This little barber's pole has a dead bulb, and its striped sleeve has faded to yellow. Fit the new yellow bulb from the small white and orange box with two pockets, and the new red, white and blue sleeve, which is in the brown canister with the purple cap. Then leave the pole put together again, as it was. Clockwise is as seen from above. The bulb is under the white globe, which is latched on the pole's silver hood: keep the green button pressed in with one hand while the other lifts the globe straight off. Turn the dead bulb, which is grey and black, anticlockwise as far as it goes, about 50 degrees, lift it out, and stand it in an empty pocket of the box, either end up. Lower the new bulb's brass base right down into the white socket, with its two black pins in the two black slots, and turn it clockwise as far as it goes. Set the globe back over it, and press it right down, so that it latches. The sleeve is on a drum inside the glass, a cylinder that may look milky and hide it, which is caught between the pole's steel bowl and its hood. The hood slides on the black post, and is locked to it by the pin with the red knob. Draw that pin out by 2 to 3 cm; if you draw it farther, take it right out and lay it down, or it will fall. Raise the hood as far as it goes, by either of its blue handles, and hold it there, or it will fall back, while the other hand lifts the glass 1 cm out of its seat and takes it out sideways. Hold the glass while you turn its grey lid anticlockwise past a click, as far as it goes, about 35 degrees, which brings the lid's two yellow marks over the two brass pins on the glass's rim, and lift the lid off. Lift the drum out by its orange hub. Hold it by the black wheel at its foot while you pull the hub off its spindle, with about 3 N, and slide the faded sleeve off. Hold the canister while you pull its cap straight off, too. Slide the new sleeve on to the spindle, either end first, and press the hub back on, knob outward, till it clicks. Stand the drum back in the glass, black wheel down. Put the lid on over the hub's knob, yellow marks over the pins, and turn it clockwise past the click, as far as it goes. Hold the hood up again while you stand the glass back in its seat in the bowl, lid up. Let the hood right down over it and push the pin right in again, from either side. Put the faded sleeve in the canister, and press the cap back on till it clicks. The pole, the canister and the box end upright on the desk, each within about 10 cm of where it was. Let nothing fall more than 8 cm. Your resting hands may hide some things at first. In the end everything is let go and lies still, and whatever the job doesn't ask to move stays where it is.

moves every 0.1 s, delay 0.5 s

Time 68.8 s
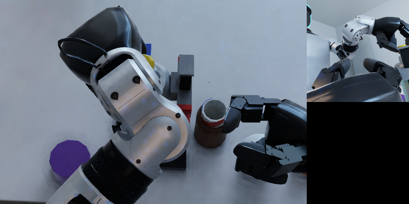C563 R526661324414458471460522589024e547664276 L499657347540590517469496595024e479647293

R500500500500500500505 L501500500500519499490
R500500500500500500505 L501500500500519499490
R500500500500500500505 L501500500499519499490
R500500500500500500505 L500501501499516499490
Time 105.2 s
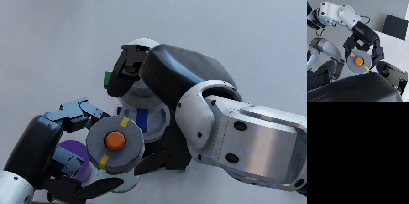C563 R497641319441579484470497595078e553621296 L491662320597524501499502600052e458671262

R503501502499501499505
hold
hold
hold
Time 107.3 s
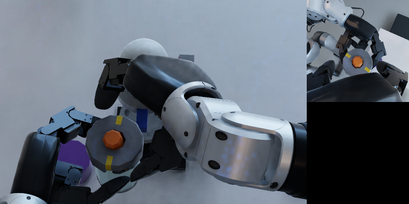C563 R493651321446581476459500591079e552623296 L490663320594525524474504597052e465672258

R499501498499499500460
R499501498499500500460
R499501499499500500460
hold
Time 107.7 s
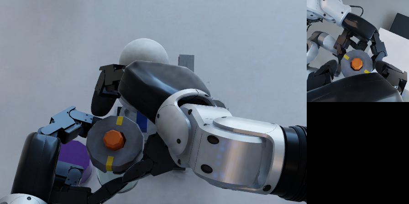C563 R493652320446581477459499591061e551624296 L491662319594525524474503597052e465672258

hold
hold
hold
R500500499500496500490 L500499500500503500490
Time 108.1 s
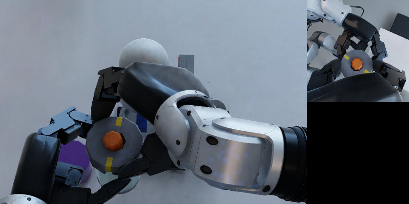C563 R493652320446581477459499591061e551624296 L491663319594525524474503597052e465672258

R500500499500492500490 L500499500500505499490
R500500499501489500490 L501499500501507499490
R499500500501488500490 L501499501501508499490
R500500501501488500490 L501498502501508499490
R500500501501488500490 L501498502500508499490
R500499500501489500490 L500498502500508499490
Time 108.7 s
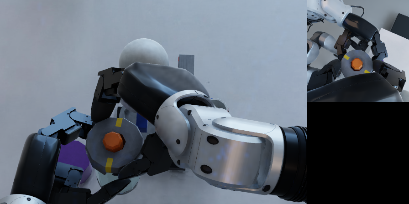C563 R493652320447581474456500590061e552624296 L490663319594526522477504597052e464672258

R500499500501489500490 L500498501501508499490
R500499500501489500490 L501498501501507499490
R500499500501489500490 L500498502501507499490
R500499501501490500490 L500497502501506499490
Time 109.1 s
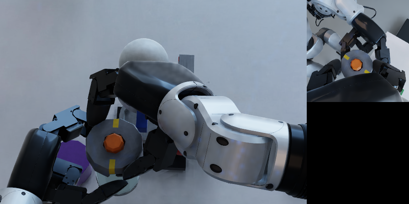C563 R493652320450580467444500583061e553622295 L491663319596525513485504599052e461672259

R500499501501491500490 L500497502501506499490
R500499500501491500490 L500497502501506499490
R500499500502491500490 L500497502501506499490
R500498500502491500490 L500497502501505499490
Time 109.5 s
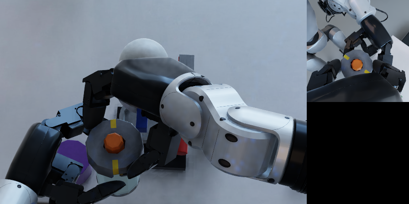C563 R492653320455580460435500576061e554622295 L490663319597526505494504600052e459672260

R500500500500500500490 L500500500500500500490
R500500500500500500490 L500500500500500500490
hold
R500498501 L500498501
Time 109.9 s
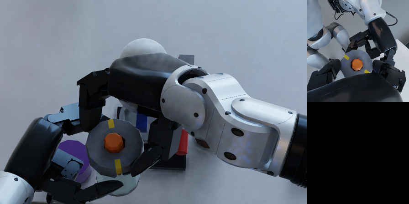C563 R492653320459580456428500569061e554622295 L490663319597526499501504600052e458671262

R499498500 L500498501
L500498501
R500495501 L500498501
R500491501
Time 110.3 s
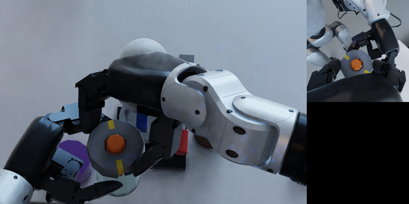C563 R493653320460580455426501567061e554622295 L490663319597526497502504600052e457671262

R500487501 L500502500
R499484501 L499507500
R499483500 L499511500
R499485501 L499513500
R502489503 L499510499
R503489504 L499509499
